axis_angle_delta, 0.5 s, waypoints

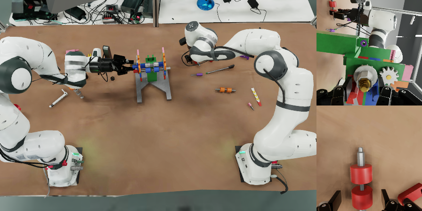R 648 -261 29, 11 -23 -97, 42 -87 25, 72. L 452 139 254, -1 -100 1, 14 0 99, 45. Camera -177 3 1172, 39 0 -92, -1 -100 0

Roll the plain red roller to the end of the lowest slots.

right position: 0.0 -0.1 0.0; rotation: -0.33 -0.16 -0.93 0.1; gripper: 3.0
left rotation: 0.84 0.18 0.51 0.1; gripper: 4.5
